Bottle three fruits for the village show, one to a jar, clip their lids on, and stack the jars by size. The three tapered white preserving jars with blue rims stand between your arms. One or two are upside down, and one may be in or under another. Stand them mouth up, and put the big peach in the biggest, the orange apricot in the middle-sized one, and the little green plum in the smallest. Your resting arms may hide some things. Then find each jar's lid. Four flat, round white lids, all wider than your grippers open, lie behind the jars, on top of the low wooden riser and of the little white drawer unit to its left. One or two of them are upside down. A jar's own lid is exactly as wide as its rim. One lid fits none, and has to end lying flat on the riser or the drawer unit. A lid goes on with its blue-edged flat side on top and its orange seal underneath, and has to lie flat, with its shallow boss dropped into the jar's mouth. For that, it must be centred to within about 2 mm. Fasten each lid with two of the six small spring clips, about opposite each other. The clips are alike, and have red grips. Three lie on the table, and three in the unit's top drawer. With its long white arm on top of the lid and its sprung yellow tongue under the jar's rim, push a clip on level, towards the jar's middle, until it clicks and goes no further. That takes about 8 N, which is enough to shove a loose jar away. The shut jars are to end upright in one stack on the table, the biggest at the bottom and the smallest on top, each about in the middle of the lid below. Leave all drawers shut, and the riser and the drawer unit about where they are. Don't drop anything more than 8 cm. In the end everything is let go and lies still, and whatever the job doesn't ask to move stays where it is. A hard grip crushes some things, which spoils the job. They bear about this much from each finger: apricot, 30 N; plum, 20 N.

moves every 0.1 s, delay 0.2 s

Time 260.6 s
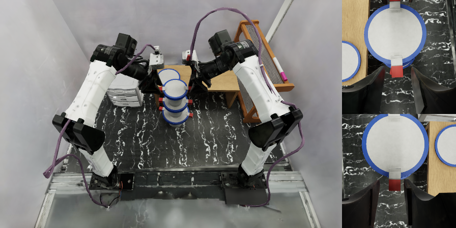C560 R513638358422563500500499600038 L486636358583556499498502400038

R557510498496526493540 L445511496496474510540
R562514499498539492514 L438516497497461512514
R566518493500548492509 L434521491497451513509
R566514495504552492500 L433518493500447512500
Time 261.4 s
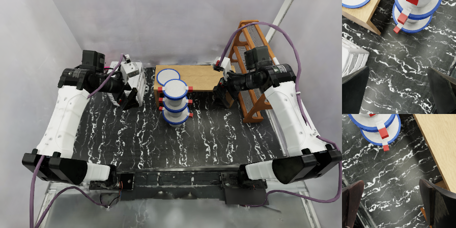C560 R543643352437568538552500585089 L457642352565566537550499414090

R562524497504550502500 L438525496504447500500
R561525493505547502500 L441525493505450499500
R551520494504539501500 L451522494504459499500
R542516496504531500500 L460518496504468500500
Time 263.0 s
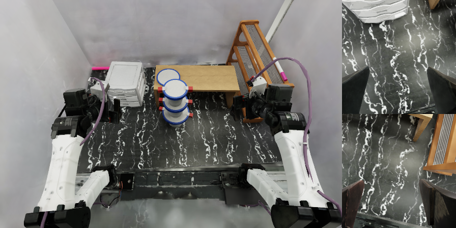C560 R571657346479564574596501527089 L430657345520563575597499475090

L502499499
L502500499
L502500499
L502499499
L502500499
L502500499
L502499499
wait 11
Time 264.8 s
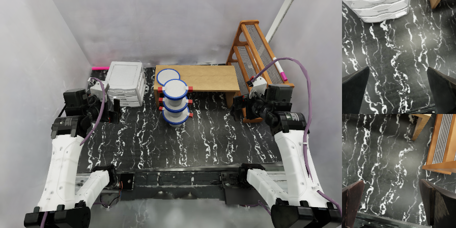C560 R571657346480565574596500527089 L429657345519564575597499475090

done
